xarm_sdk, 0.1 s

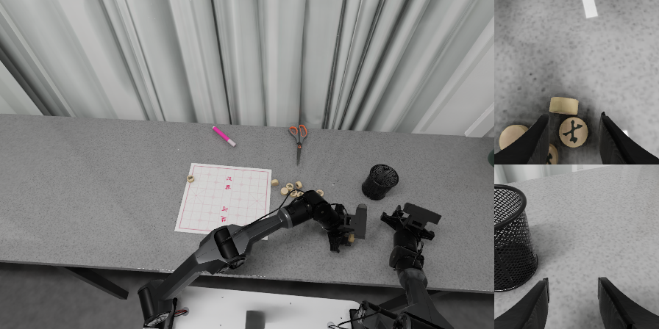R 301 -433 78, 84 -34 -43, -38 -92 0, 38. L 222 -248 46, -4 -59 -81, -98 20 -9, 36. Camera -116 43 905, 56 3 -82, 6 -100 0
right.set_servo_cartesian([301.0, -432.7, 78.1, -179.4, -64.7, -23.0])
right.set_gripper_position(322)
left.set_servo_cartesian([221.7, -248.1, 46.3, -173.3, -35.7, -105.5])
left.set_gripper_position(305)

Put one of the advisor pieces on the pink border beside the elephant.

right.set_servo_cartesian([301.1, -432.8, 78.2, -179.3, -64.7, -23.1])
right.set_gripper_position(311)
left.set_servo_cartesian([223.9, -249.0, 39.3, -173.1, -35.9, -105.4])
left.set_gripper_position(303)
